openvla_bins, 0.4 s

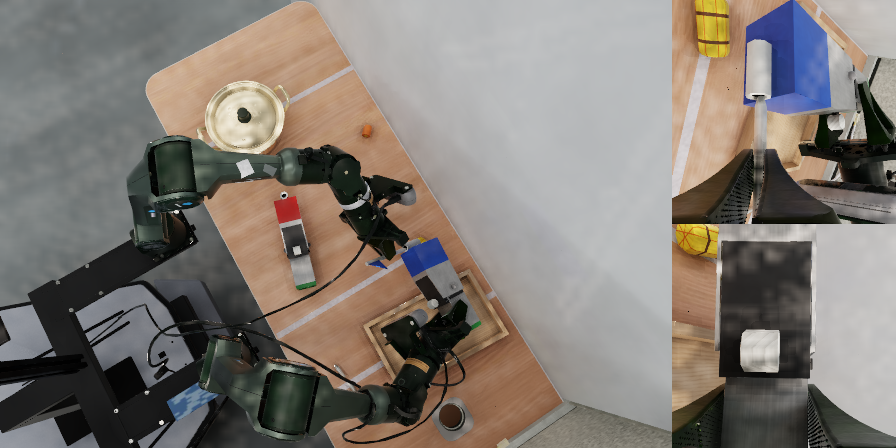R 225 166 991, 53 -63 57, 41 -39 -82, 42. L 98 52 975, 45 68 58, 60 26 -76, 7. Camera 1102, 0 -20 -98

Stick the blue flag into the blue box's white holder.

128 127 128 128 128 128 0 127 129 128 128 128 128 0
